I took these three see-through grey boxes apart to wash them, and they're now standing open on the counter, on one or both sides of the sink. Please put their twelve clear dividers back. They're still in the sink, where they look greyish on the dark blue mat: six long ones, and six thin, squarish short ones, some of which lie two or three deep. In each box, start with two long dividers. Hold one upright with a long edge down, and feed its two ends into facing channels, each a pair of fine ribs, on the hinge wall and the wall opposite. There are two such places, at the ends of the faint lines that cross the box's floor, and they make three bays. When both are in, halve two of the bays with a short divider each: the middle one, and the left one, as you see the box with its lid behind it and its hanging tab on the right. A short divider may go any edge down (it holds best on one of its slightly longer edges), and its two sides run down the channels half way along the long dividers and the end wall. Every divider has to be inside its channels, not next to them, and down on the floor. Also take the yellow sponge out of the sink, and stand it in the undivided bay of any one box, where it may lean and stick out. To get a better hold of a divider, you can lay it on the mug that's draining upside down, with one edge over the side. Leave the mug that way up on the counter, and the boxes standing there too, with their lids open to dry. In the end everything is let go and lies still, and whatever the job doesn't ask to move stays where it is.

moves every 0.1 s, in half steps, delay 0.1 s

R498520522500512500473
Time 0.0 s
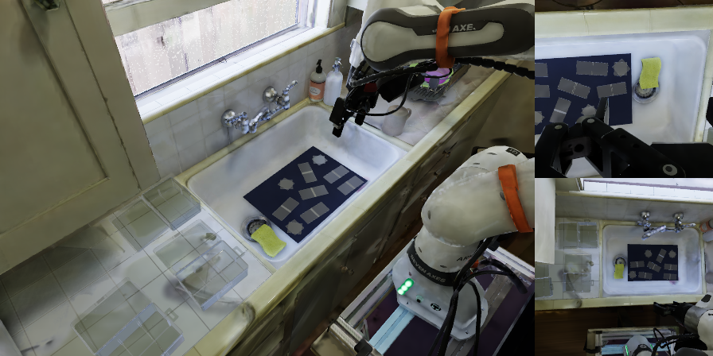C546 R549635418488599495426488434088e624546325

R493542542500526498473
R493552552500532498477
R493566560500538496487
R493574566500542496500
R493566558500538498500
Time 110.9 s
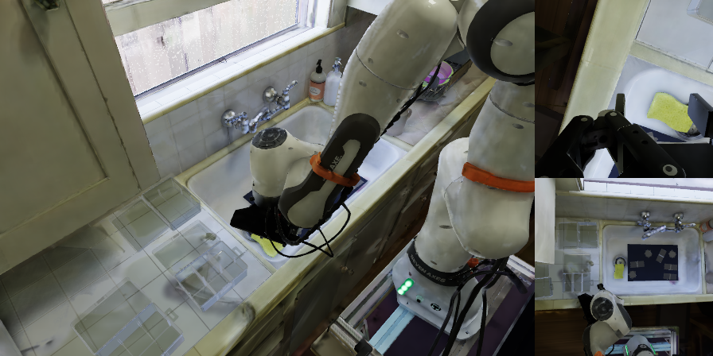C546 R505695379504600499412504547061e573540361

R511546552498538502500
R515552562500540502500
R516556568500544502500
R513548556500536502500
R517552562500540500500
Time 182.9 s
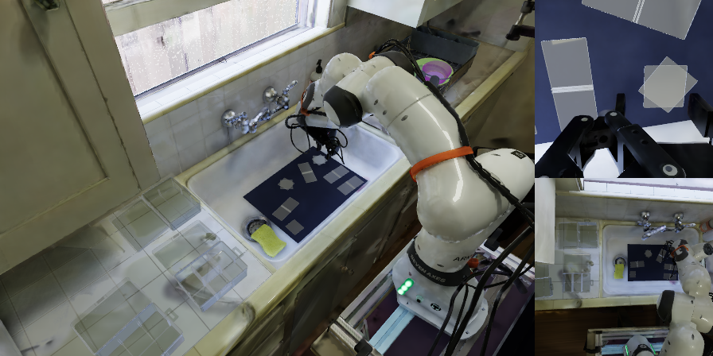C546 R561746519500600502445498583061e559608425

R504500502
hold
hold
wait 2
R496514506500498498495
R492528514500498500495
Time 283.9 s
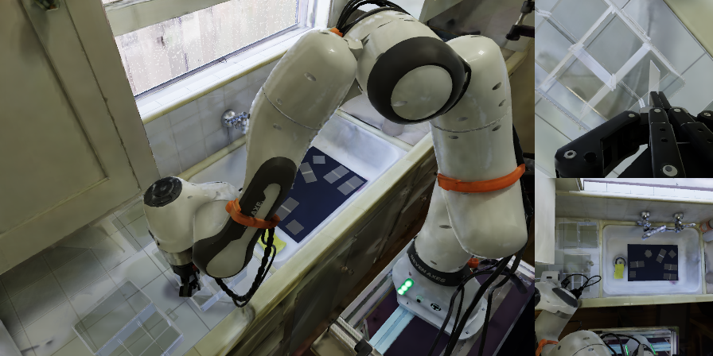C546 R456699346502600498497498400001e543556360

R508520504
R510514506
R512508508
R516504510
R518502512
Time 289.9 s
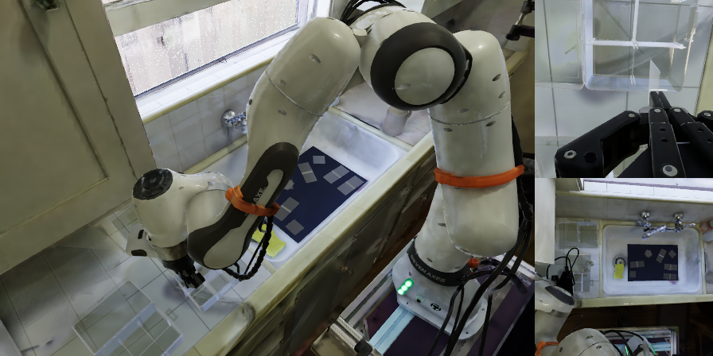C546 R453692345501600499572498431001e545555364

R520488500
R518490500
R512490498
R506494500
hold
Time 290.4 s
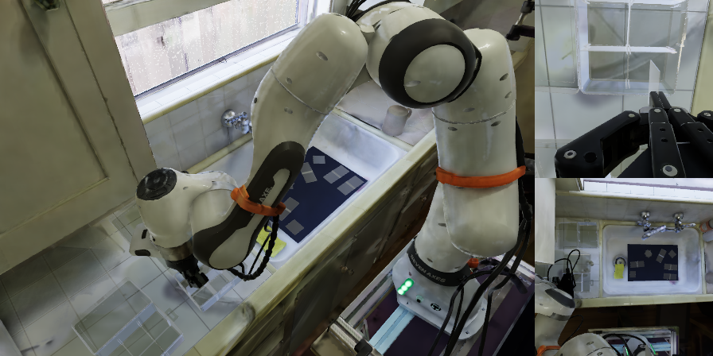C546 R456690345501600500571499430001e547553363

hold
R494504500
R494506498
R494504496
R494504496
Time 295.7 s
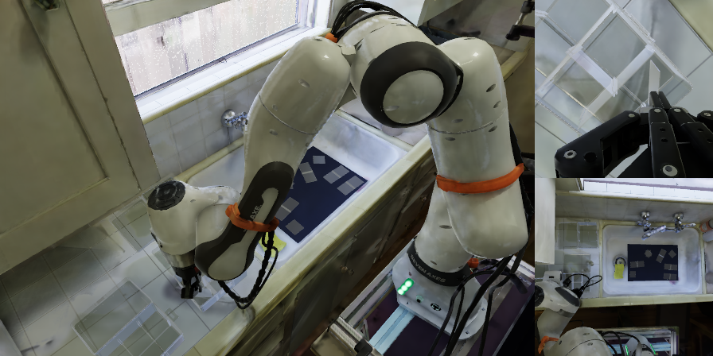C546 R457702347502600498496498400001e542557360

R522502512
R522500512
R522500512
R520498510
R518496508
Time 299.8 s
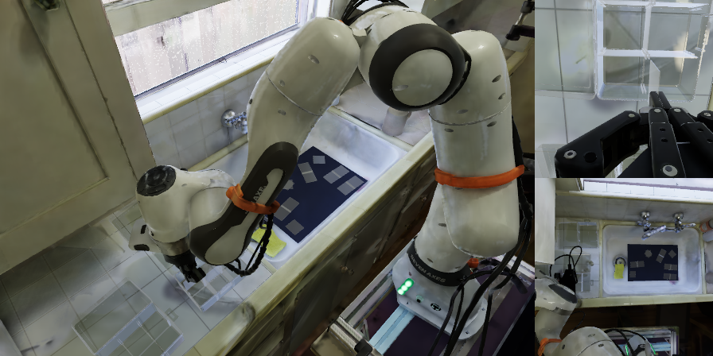C546 R453693350500600501571500430001e545555364

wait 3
R502494498
R502490494
R504486490
R508484488
R512484486
R514486486
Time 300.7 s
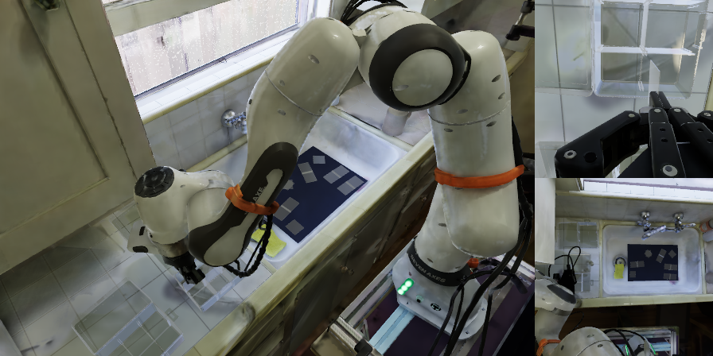C546 R453692348501600500572500431001e545555364

R518486486500504498499
R520486484
R520486486
R518486490
R516486494
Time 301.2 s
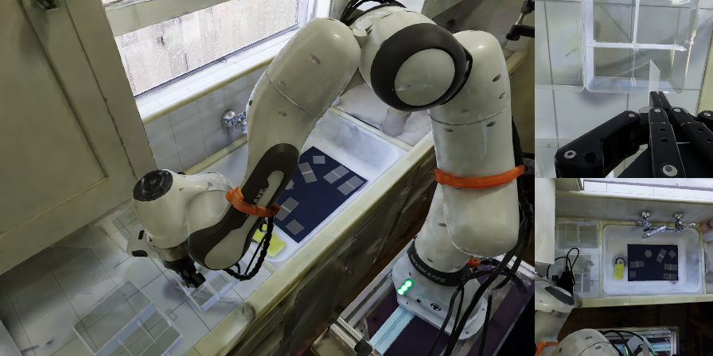C546 R453692346502600500572499431001e545555364

R516488498
R516488498
R516488498
R514490498
R510494498
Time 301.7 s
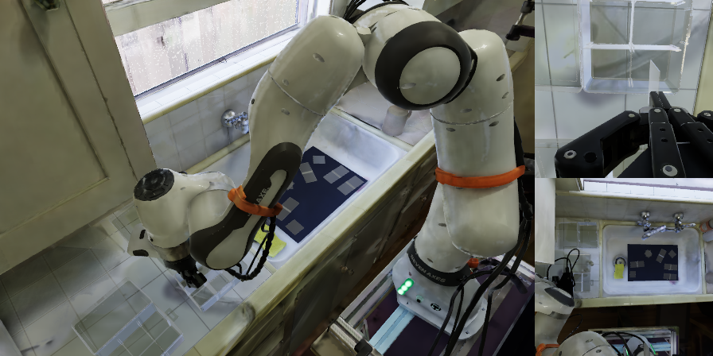C546 R455691345502600500571499430001e546554363

R504498498
hold
R496504502
R496504502
R494504502
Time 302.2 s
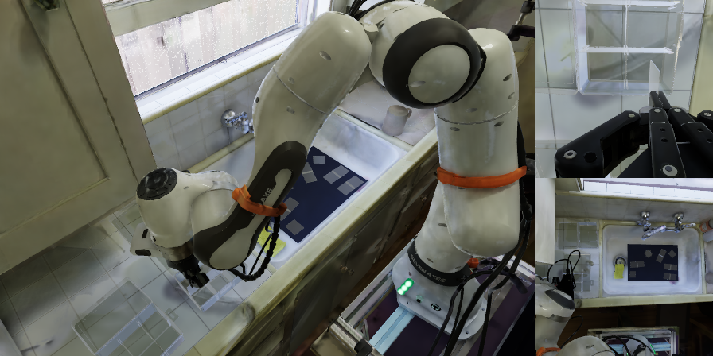C546 R456690345502600501571499429001e548553363

R494504500
R494504498
R494504498
R494504498
R494504498
R494504498
R494504498
R494504498
R496504498
R496502500
hold
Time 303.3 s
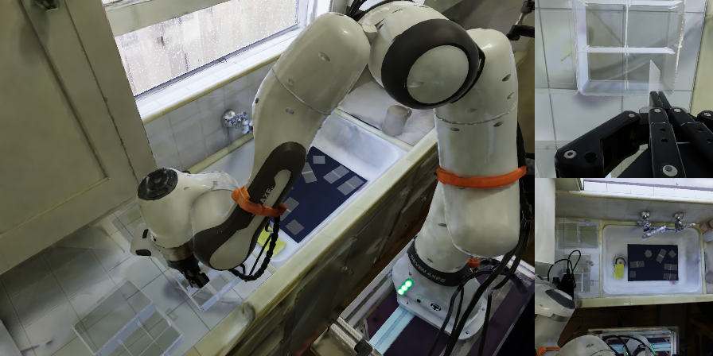C546 R456690345502600500571499429001e547553363

hold
hold
hold
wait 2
R502500502500516500499
R504502502500532500499
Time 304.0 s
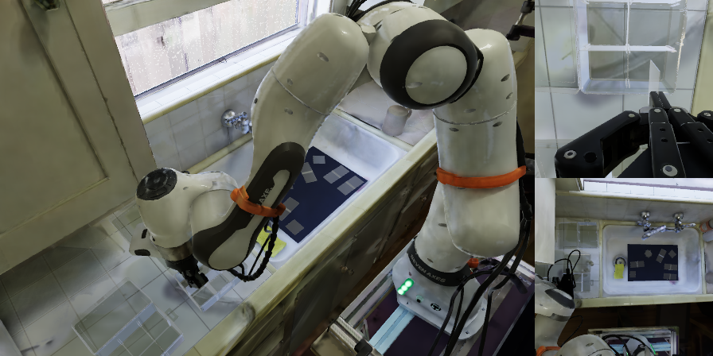C546 R455690345501600500570499429001e547553363

R504502502500546500499
R506502500500554500499
R506502498500556500499
R508502496500558502499
R508500498500560502499
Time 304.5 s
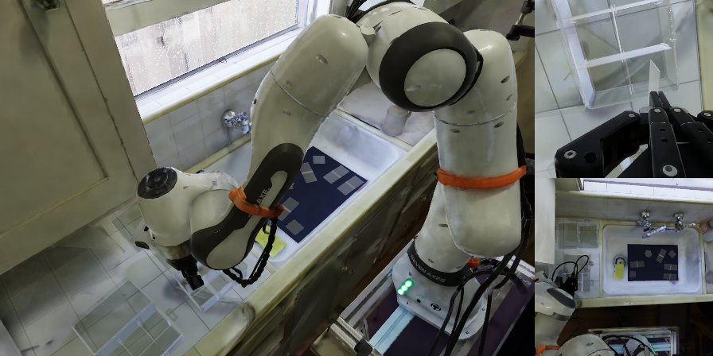C546 R455691346502600500546499411001e547553362

R510500498500560502499
R514500500502560500499
R516500500502560500499
R518500500502558500499
R518500498500554500499
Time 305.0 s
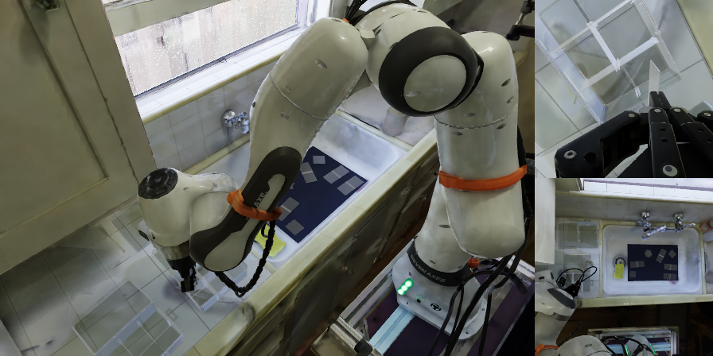C546 R455692346501600500513499401001e546553360

R518500498500540500499
R518500500500524500499
R516500500500514502499
R516502500500510502499
R516506498500508500499
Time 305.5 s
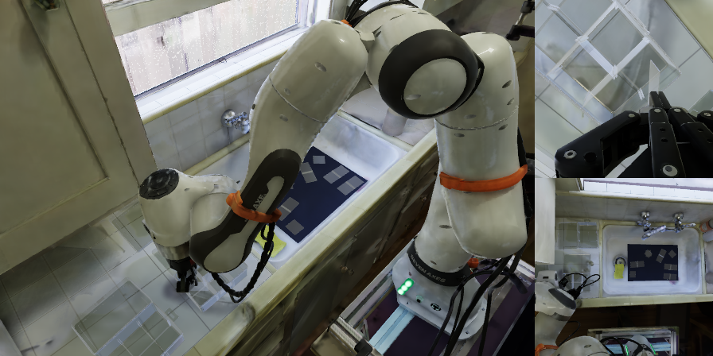C546 R455692346501600499499499400001e546554359

R516508498
R516512496
R514514496
R514518496
R512522498
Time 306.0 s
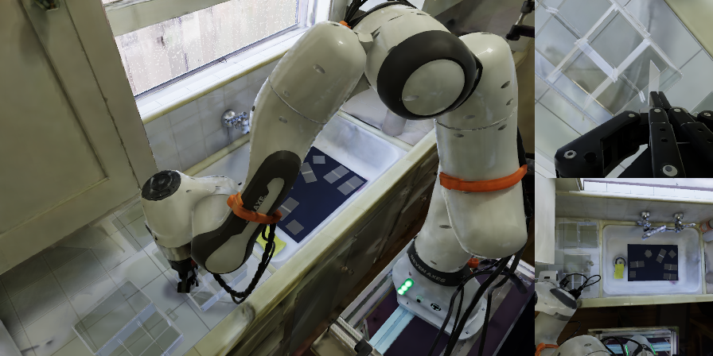C546 R456694346501600499498499400001e545554360

R512524498
R512526498
R512526498
R510526498
R510524500
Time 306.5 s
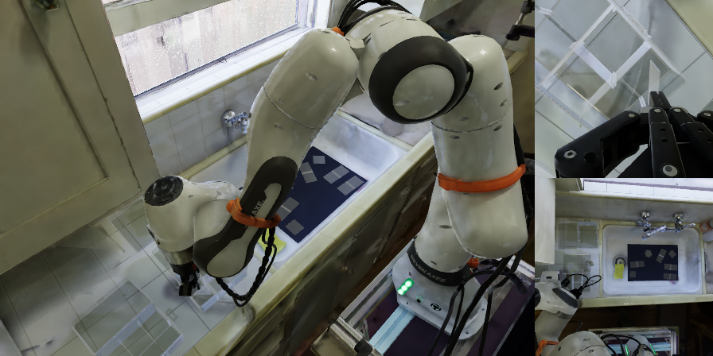C546 R456698346501600498497498400001e543556360

R510524500
R510520504
R512514506
R516508508
R518504510
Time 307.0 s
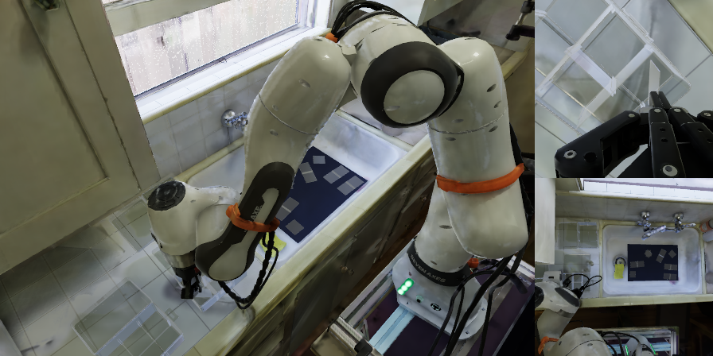C546 R457702346501600498497498400001e542557360

R520502512
R522502512
R524500513
R524498513
R522496510
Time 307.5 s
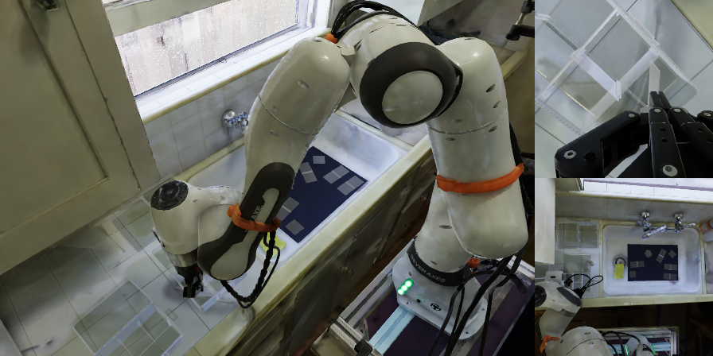C546 R458703348501600498496498400001e542557360

R520494510
R516492506
R514492504
R508488498
R502486492
R498478490
R496470488
R500458490
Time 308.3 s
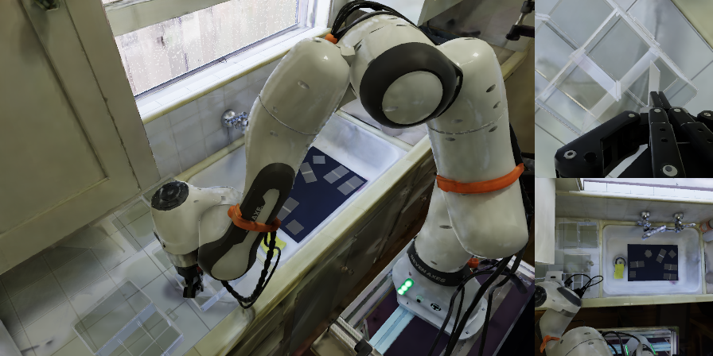C546 R457702347501600498496498400001e542557360

R506450494
R512442498
R516438500
R518444500502492496499
R518454502502482496499
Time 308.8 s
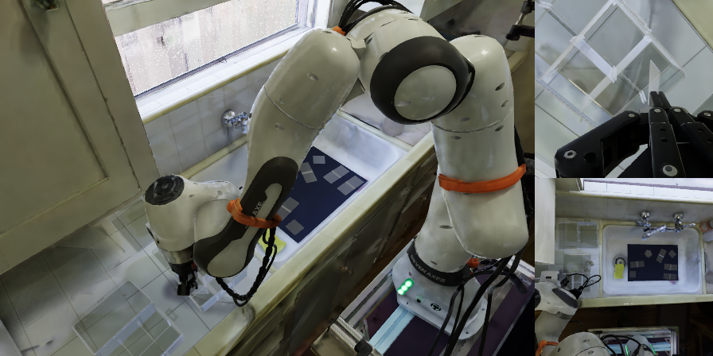C546 R455695346499600499497499400001e544555359

R516470504502466496499
R514480508502456496499
R512488514502448496499
R508490516502444496499
R506490518502442496499
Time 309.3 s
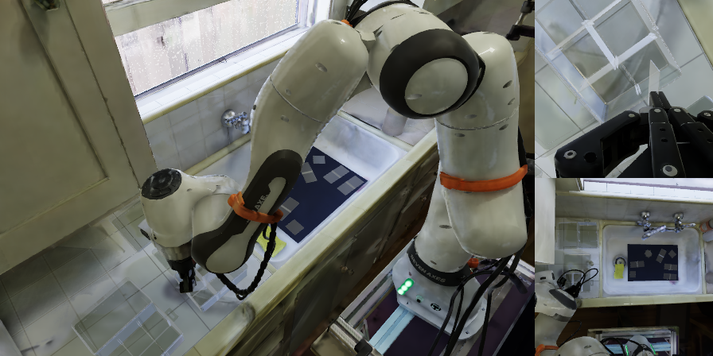C546 R454692346499600499519499402001e546553360

R504492516502442496499
R502494514502442496499
R500496514502442496499
R498498512502442496499
R498500514502442496499
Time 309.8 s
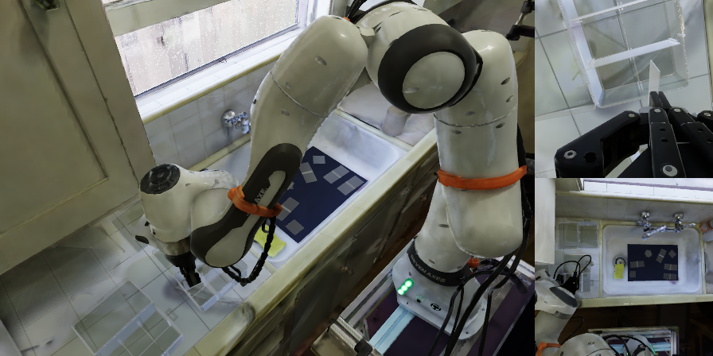C546 R453691348499600499554500416001e546554362

R498504512502454496499
R500506510502466496499
R502508506502480496499
R504510504502488496499
R504506504502492496499
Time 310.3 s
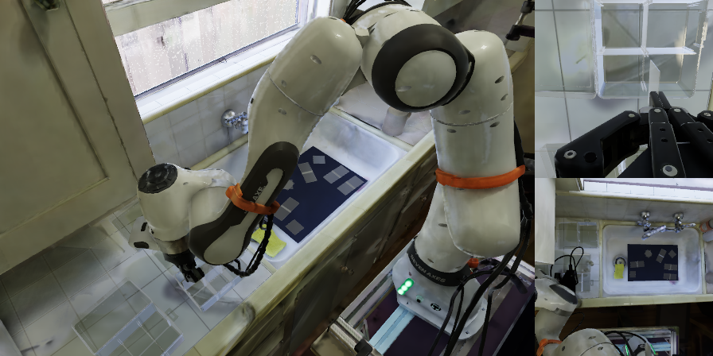C546 R452692349499600500569500428001e545555364

R504502504500494496499
R504500504500494496499
R504498504
R506498504
R506498504
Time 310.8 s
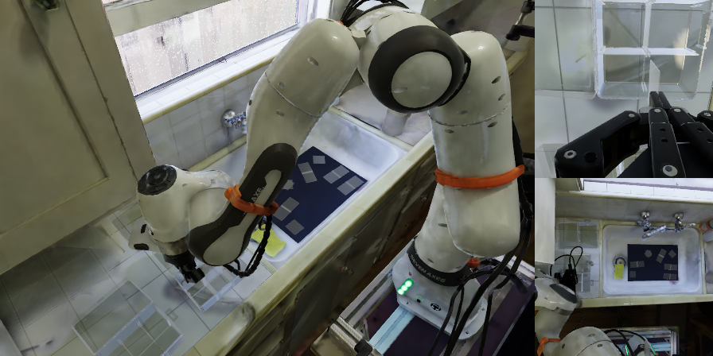C546 R452693349500600499571500429001e545555364

R506498504
R504498504
hold
hold
hold
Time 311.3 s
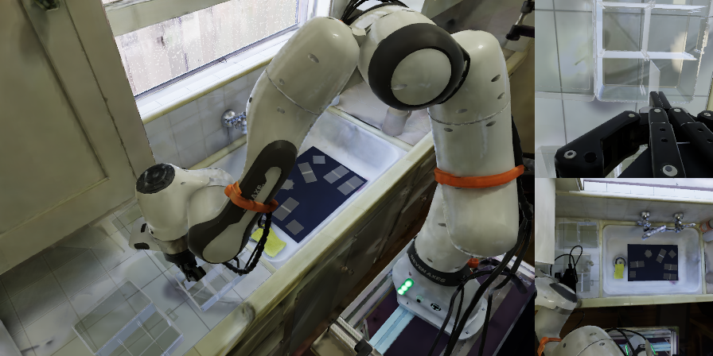C546 R453693350501600500572499430001e545555365

hold
R498502498
R496504498
R496504498
R496504498
R496502500
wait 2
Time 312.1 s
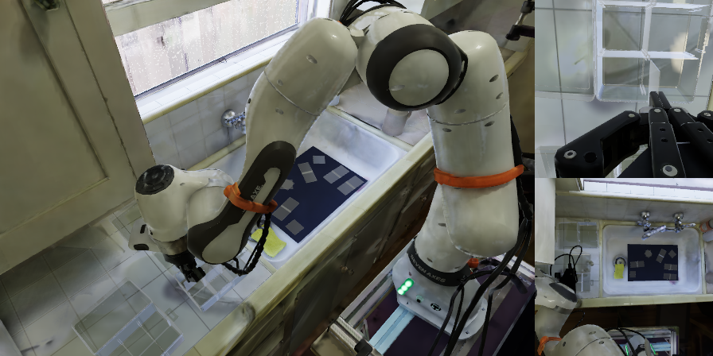C546 R453693350501600500572499430001e544556365

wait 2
R502496498
R506490496
R508486492
R510482488
R512482486
R516482484
R518482482
R522482483
R524484483
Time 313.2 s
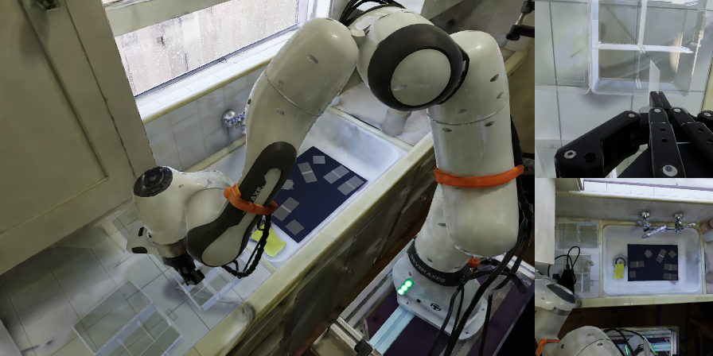C546 R453692347501600499573498432001e545555365

R524484487502506500499
R524486493502506500499
R522486494502508500499
R520486498502506500499
R520488498502506500499
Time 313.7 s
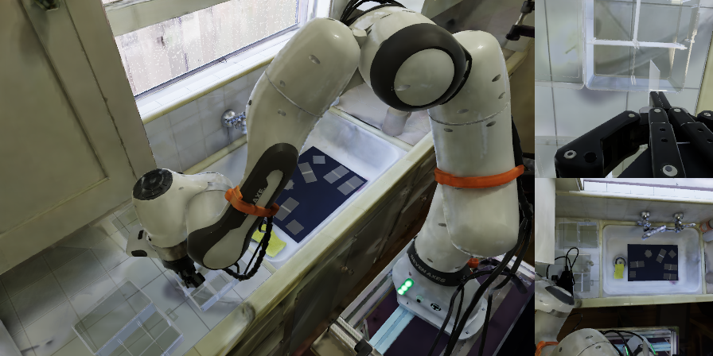C546 R453692346501600499573498432001e545555364

R520488498502506500499
R518488498502506500499
R514490498
R508494500
hold
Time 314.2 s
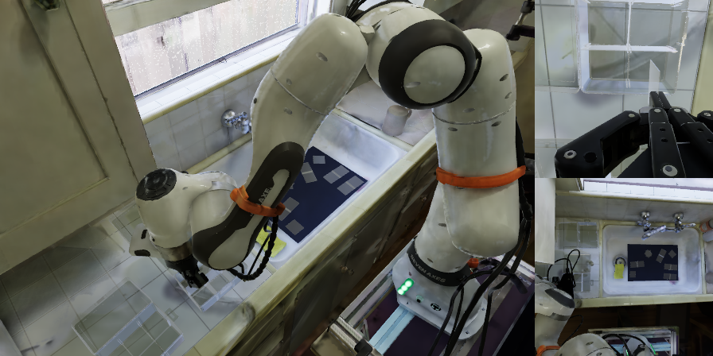C546 R456690345501600500571499430001e547553363

hold
R496504500
R494504498
R494504498
R494504498
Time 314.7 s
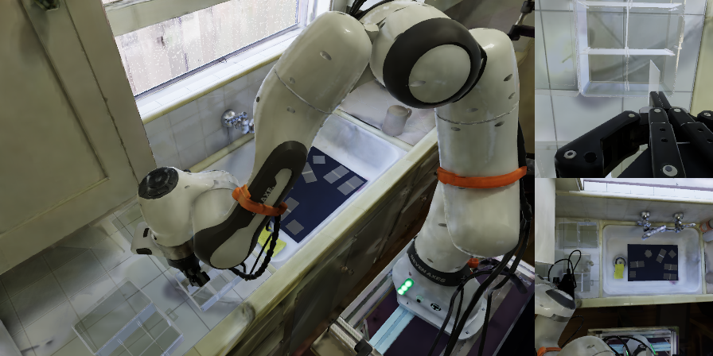C546 R456690345502600500571499429001e548553363

R494504498
R494504498
R494504498
R494504498
R494504498
R494504498
R494504498
R494502500
R494500500
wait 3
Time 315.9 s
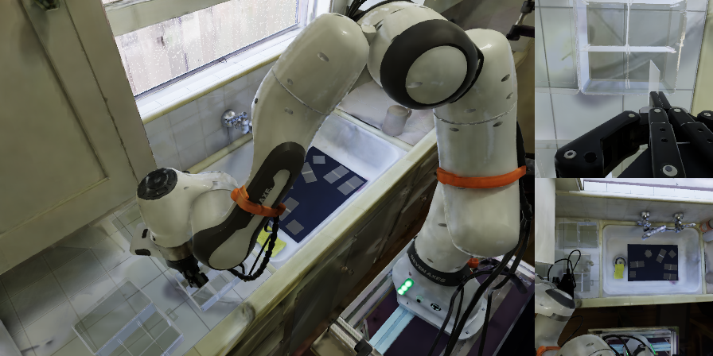C546 R455690345501600500571499429001e547553363

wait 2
R502502504500482500499
R502502506500466500499
R502502508500454500499
R500504510500448500499
R500504512502446500499
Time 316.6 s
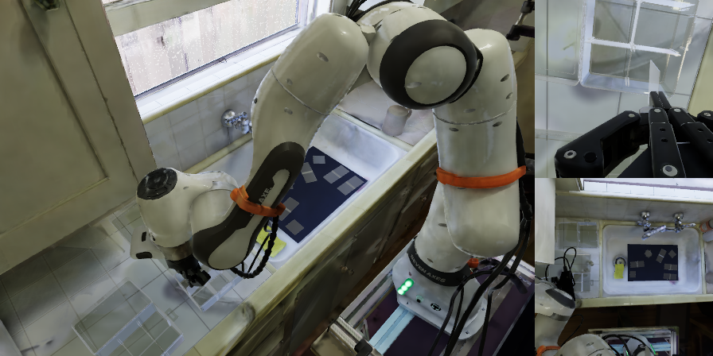C546 R455691345501600500583499444001e547553363

R500504514502444500499
R500504514502444500499
R498502512500444502499
R498502512500444502499
R498502512500444502499
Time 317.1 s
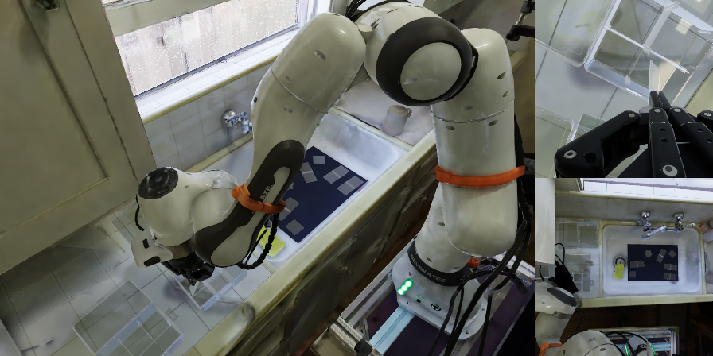C546 R455691347501600500596499472001e547554365

R498502512500446502499
R498502510502448502499
R498504508502462502499
R498504506500476502499
R498504504500488502499
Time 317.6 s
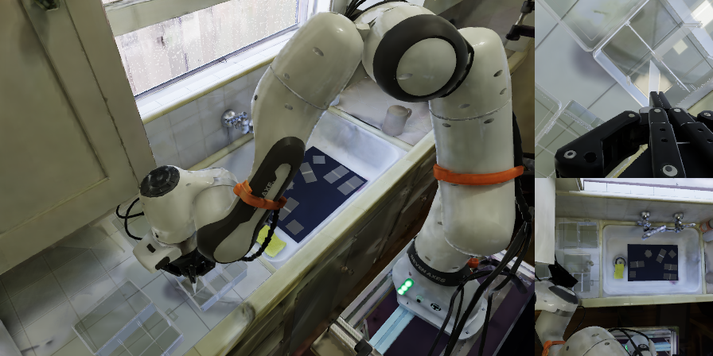C546 R455692348501600501600499503001e547554367

R498504504500494502499
R498508504
R498510502
R496514502
R496514504
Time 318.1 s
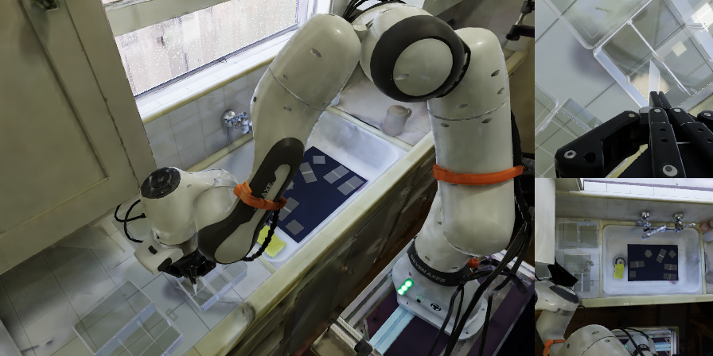C546 R455693348501600500600499505001e546555368

R496516504
R496518506
R496520508
R496522508
R496524508
